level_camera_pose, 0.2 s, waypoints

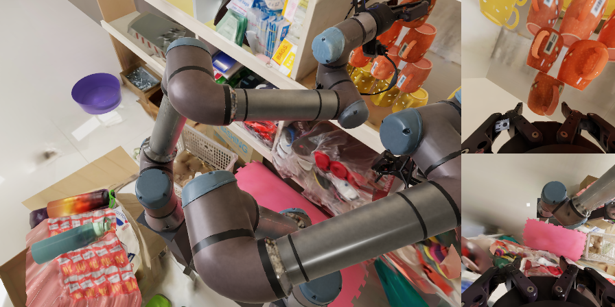R 420 646 339, -1 100 0, -88 0 48, 88. L 493 395 776, 84 -12 53, -44 41 80, 88. Camera 1723, 0 82 57, 100 0 0
R605662335499600500412500548088 L623599444584488553456541580088

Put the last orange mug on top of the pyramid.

L616599433584494554450533580087
